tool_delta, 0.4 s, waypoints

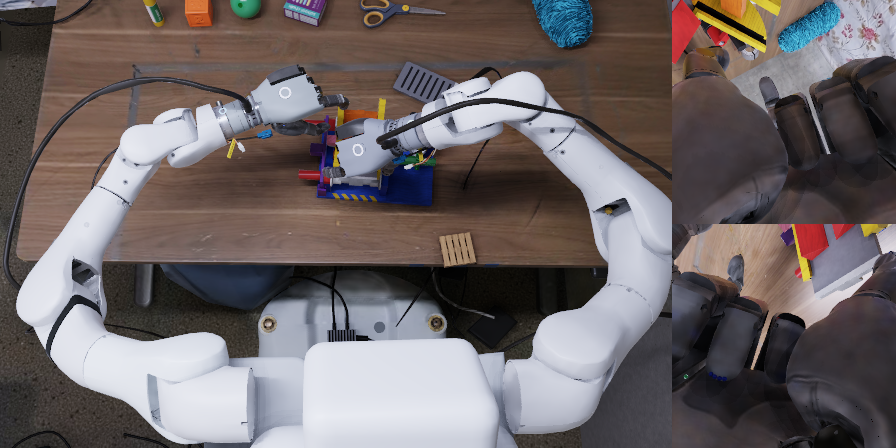R 45 1055 438, 1 92 40, 100 1 -6, 89, tips -69 -119 230, -70 -224 229, -25 -142 130, -7 -151 124, 12 -154 121. L -5 1043 529, 48 82 31, 62 -57 54, 35, tips -55 143 227, -55 188 228, -20 146 129, -1 148 123, 18 153 118. Camera 1279, 0 96 29, 100 0 0

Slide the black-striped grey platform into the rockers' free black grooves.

R551542480497492538503t500499500i500501500 L500500500500500500502t500500500i500499500
